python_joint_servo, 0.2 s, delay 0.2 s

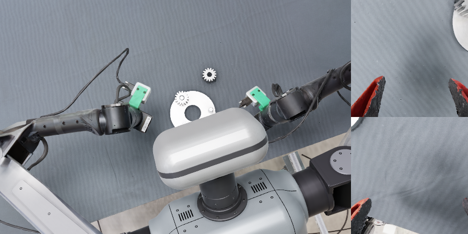R joints 7 121 -22 -40 -88 84, 189 -220 76, 6 15 -99, 26 -96 -13, 90. L joints -25 146 -42 31 85 -57, 324 111 109, 17 -19 -97, -71 -70 1, 68. Camera 95 76 1314, 15 -6 -99, -34 -94 0
right.servo_j([0.128, 2.111, -0.381, -0.696, -1.533, 1.462])
right.gripper.move(0.090)
left.servo_j([-0.428, 2.544, -0.740, 0.533, 1.490, -0.996])
left.gripper.move(0.068)

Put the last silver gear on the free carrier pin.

left.servo_j([-0.435, 2.526, -0.729, 0.531, 1.487, -0.987])
left.gripper.move(0.069)
